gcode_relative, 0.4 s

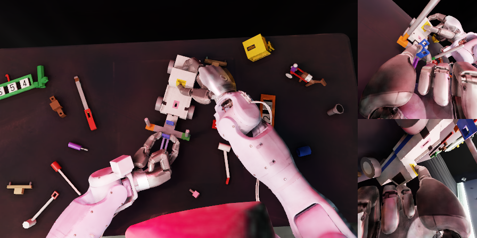R 537 -27 79, 34 63 -70, -92 38 -10, 44, tips -55 -62 201, -52 -118 202, -28 -75 101, -8 -76 93, 11 -84 84. L 377 45 74, 92 -39 2, -39 -92 0, 21, tips -46 81 194, -45 110 193, -28 79 96, -7 80 91, 12 87 82. Camera 240 24 946, 20 -2 -98, -11 -99 0

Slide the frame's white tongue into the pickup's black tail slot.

T1 G91 G1 X0.0 Y0.0 Z0.0 A0.0 B0.0 C0.0 S0.0
T2 G91 G1 X5.3 Y-1.5 Z0.1 A0.0 B0.0 C0.0 S0.0
